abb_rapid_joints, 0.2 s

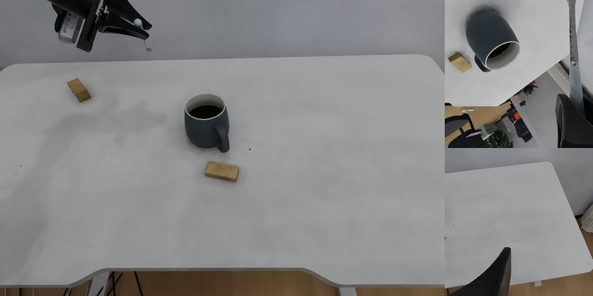R joints -2 2 -27 -6 69 9, 97 -330 368, 76 -10 -65, -16 -99 -3, 100. L joints 1 132 -94 -59 63 -25, 467 134 228, 11 -77 -63, 79 -31 52, 10. Camera 6 -1 469, 63 1 -77, -2 -100 -3
T_ROB_R: MoveAbsJ [-2.4,2.2,-26.8,-5.9,69.2,9.3], vmax, fine, tool0;
T_ROB_R: g_MoveTo 99.8;
T_ROB_L: MoveAbsJ [1.4,132.5,-94.1,-58.7,63.0,-24.7], vmax, fine, tool0;
T_ROB_L: g_MoveTo 10.3;

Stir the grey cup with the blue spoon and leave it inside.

T_ROB_L: MoveAbsJ [-2.9,134.2,-94.5,-63.3,66.2,-41.5], vmax, fine, tool0;
T_ROB_L: g_MoveTo 0.0;
